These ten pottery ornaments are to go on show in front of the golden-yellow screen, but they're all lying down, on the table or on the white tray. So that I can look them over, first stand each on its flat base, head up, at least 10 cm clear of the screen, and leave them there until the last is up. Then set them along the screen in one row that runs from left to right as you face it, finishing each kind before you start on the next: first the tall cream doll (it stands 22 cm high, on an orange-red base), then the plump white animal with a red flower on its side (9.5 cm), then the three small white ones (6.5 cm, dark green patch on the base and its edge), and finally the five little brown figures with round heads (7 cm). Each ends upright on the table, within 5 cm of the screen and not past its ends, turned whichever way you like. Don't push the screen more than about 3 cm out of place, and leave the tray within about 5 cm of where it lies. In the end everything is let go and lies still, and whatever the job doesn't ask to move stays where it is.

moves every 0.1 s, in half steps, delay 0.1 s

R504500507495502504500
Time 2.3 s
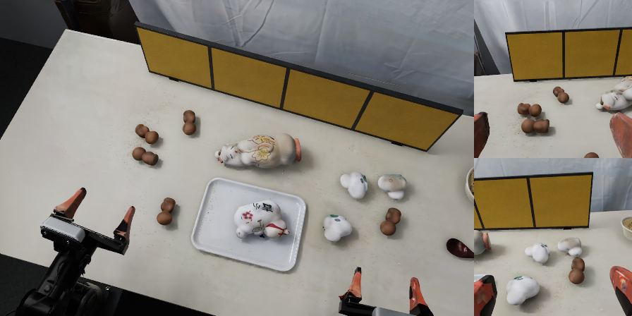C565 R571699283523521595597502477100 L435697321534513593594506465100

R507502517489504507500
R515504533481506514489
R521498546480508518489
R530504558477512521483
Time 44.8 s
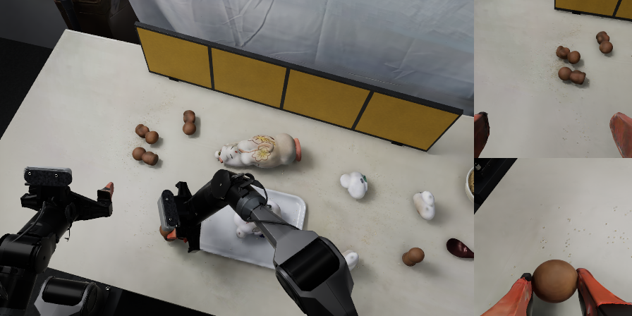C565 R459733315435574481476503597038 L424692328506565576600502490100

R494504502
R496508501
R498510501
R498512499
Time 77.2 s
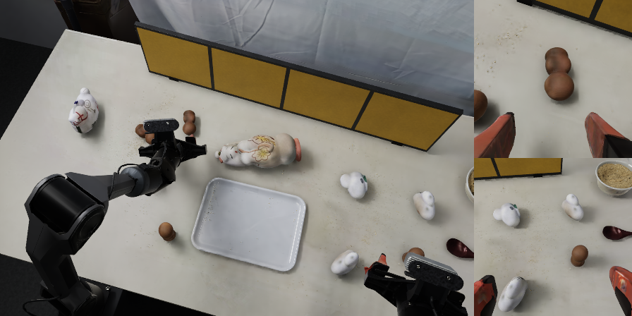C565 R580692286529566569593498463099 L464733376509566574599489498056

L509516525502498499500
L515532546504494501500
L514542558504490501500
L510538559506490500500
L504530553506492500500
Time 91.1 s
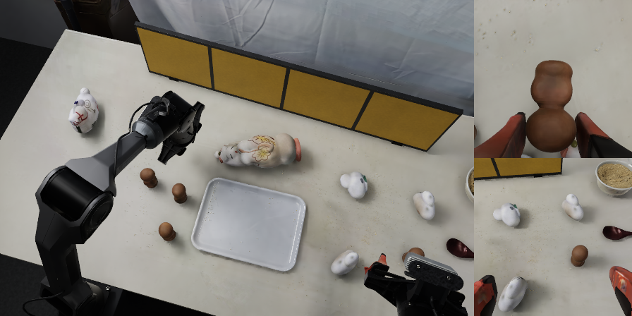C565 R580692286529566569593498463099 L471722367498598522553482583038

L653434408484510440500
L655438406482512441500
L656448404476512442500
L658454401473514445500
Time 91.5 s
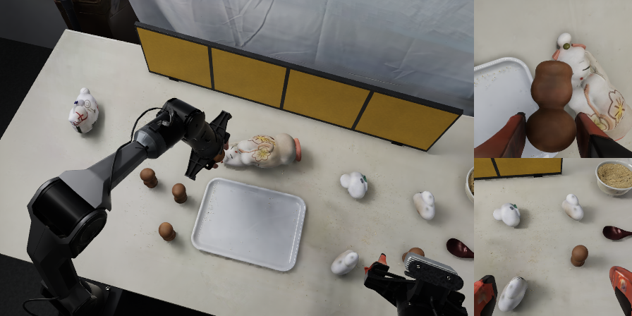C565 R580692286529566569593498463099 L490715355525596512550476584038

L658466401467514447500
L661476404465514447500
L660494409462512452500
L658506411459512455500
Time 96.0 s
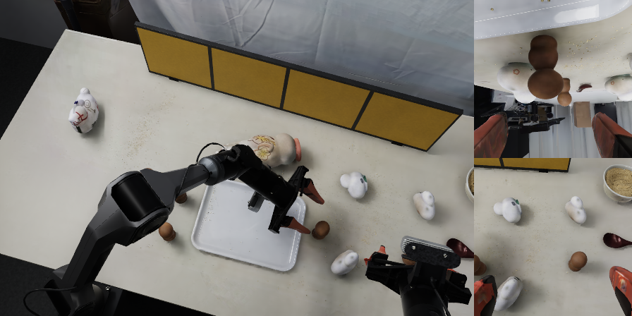C565 R581690292526572564596488474099 L543723322576554465547491588069

R500502562466460474500 L355436562566514507500
R501506564466460474500 L352444557571516510500
R497512565466458474500 L346452550575516515500
R498514567467458476500 L343456547578514518500
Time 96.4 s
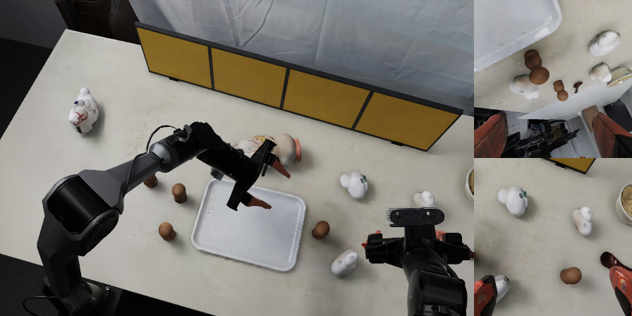C565 R582691303523580555596474498099 L520708331574565480554462575069

R494522568467458476495 L339464542577514523500
R492524569468458475495 L338468538577512525500
R488530570468456475500 L337474532576512529500
R486534570468456475500 L337478526575512533500
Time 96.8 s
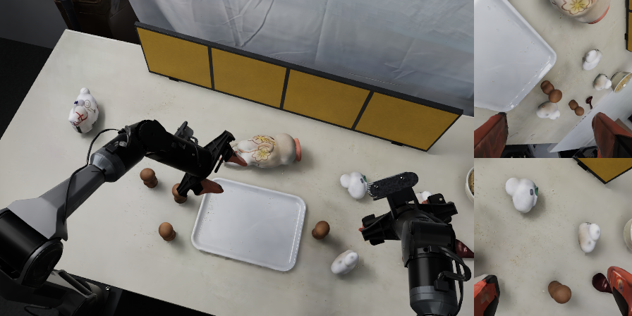C565 R581695315522587545590465525095 L495699336566575503565441548069

R483540569469456477500 L339484519573512538500
R482544565469456477500 L340486513571510541500
R478550564469456477500 L342490506568510546500
R478554562469456477500 L345492501566508551500
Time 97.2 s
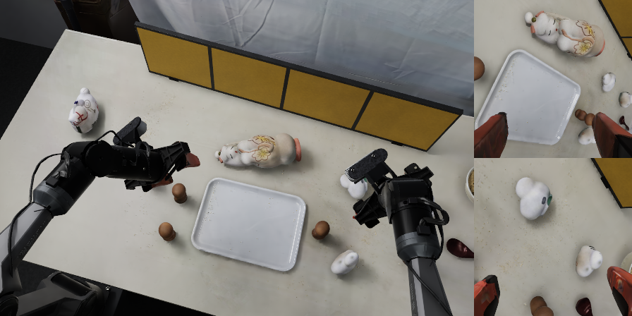C565 R578702327522591535577462552095 L470693336553579529578441519069

R475560561469456477500 L349496493563508555500
R472562557469456479500 L350500489561506558500
R472562551472458481500 L359502485556504559500
R473558545472460481500 L369502482551502559500
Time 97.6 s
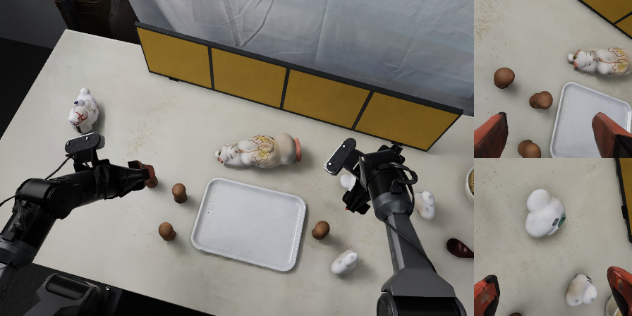C565 R574713338525594525558465574095 L446692333534577554592462497069

R476552535477466484500 L390502484541502553500
R479546529479470485500 L405504486534500549500
R482534519484476488500 L429502490528500540500
R485526514487480489500 L442504493522498534500
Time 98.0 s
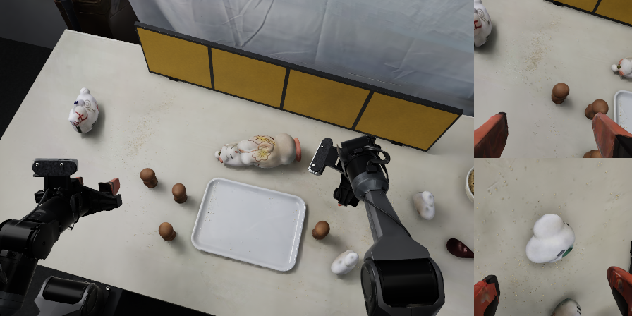C565 R570723344527594519540471587095 L430692328515570570599489490069

R491512506492488492500 L463502500514498521500
R494504502495494495500 L479502506508498512500
R497496497 L490500509505500505500
R497494497 L494502510
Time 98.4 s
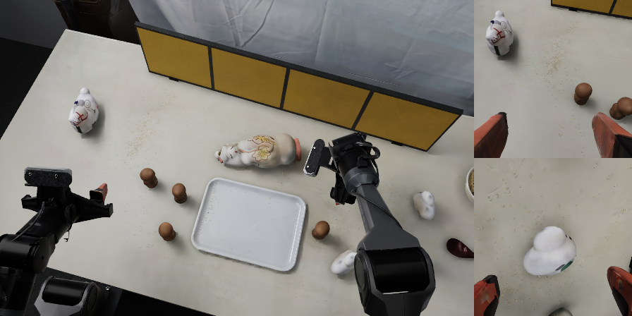C565 R569726346529594517534473590095 L424692327507567574599501490069

R497494497 L494502510
R497494497 L498502509
R499496496 L500500506
R499496498 L499500504
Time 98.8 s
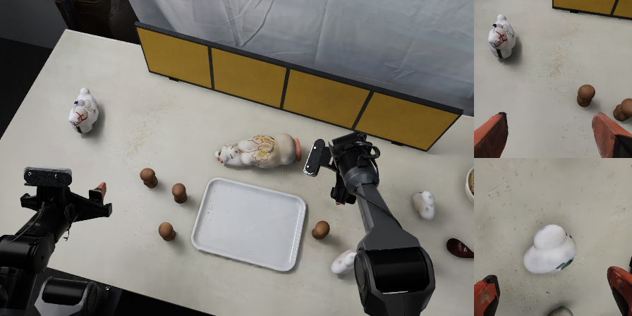C565 R569726346529594516534474590095 L424692328507565575599502489069

hold
hold
hold
hold
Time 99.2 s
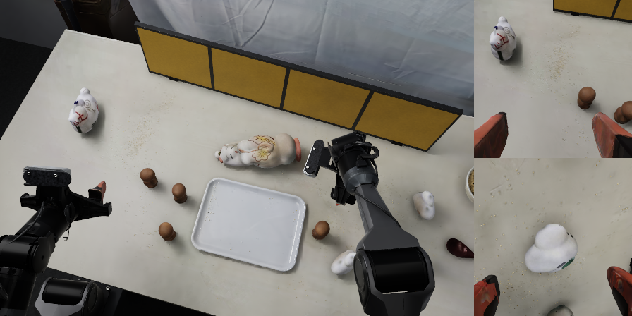C565 R569726346530594516534474591095 L424692328507565576599502490069

R504512501492488492500
R509526502484478486500
R513542501478472479500
R516554500473470478500
R523558500475472478500
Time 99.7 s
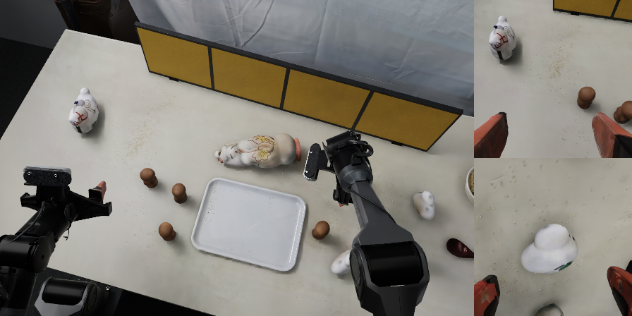C565 R570729346535593512521479595095 L424692328507565576599502490069

R525560501476472480500
R525556501481478484500
R523552502486482487500
R519542503492488492500
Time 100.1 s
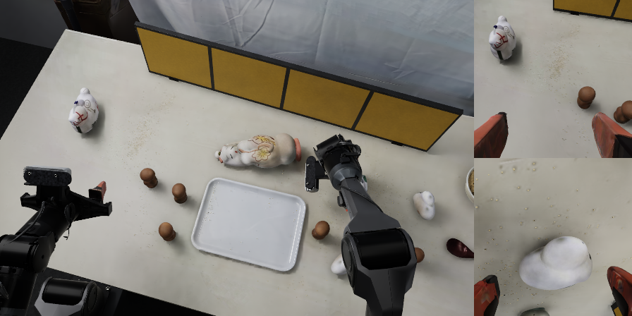C565 R574738346544590507505490599095 L424692328507565576599502490069

R518536504495492495500
R513526501498496499495
R510518497498500501495
R509514495498502501495
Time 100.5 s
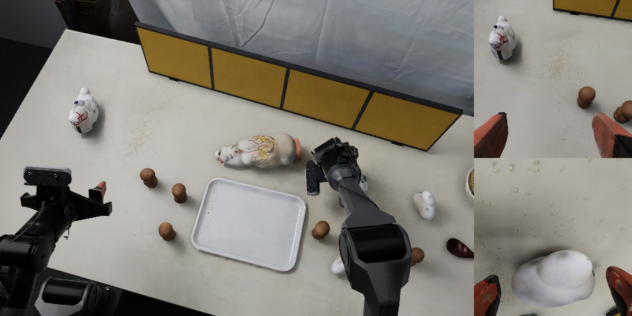C565 R575741347546589507500492600093 L424692328507565576599502490069

R509514495498502501495
R509512495498502501495
R509512495498502501495
R507510496498502501495
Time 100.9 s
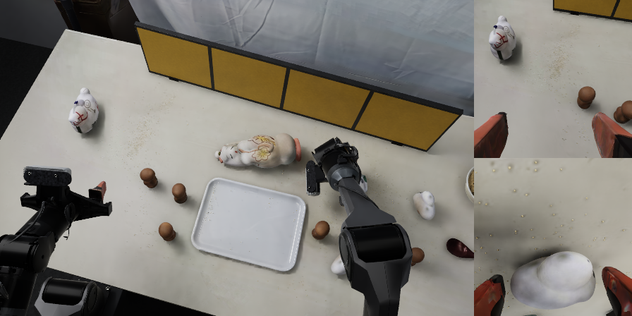C565 R575742347546589507500492600085 L424692328507565576599502490069

R505508496498500501495
R501504498500500500495
R499502498500500500495
R499500498500500500495
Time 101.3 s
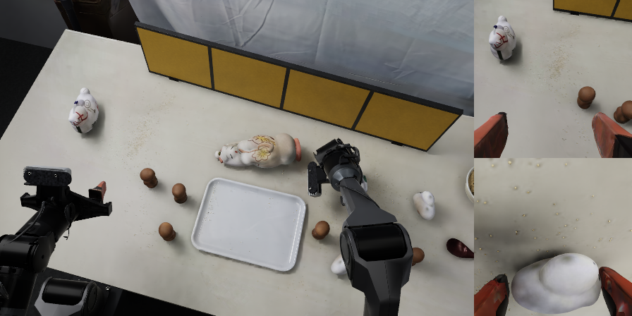C565 R576743347546589506501493600079 L424692328507565576599502490069

R500498500500500500495
R500498500500500500495
R500498500500500500495
R500498500500500500495
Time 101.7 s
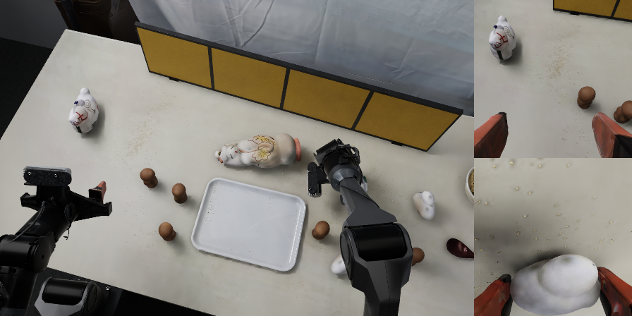C565 R576743347546589506501493600072 L424692328507565576599502490069

R500498500500500500495
R500498500500500500495
R500498500500500500508
hold
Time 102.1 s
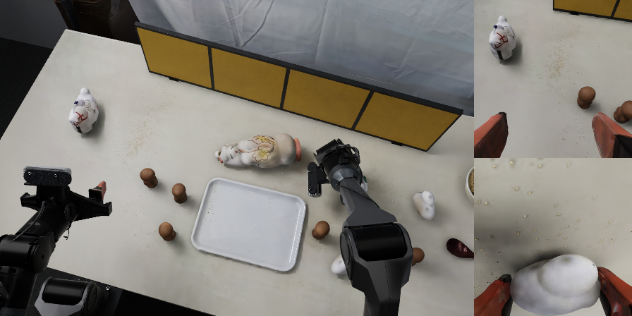C565 R576743347546589506501493600072 L424692328507565576599502490069

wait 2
R504466505504502499500
R506434509506502498500
R526426534529512500500
R543428559550520501500
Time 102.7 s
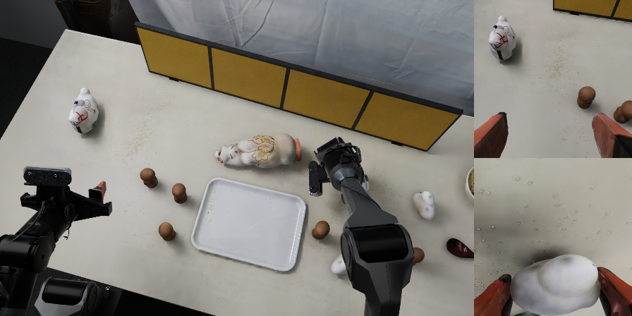C565 R577741346546589506500493600072 L424692328507565576599502490069

R553452575566526507500
R553470581573526511500
R542482578574522519500
R531484575573520526500
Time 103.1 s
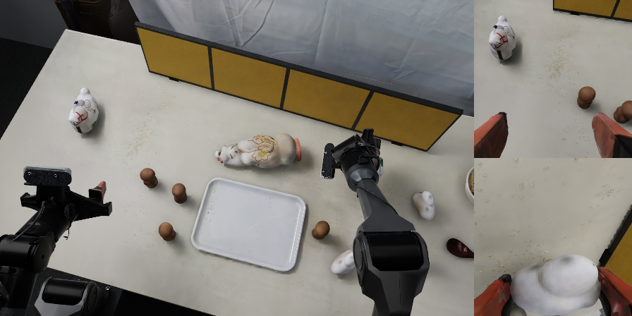C565 R585733357546584528515462591072 L424692328507565576599502490069

R515482569572516534500
R502482562568512544500
R486482549562508552500
R474484540558504559500
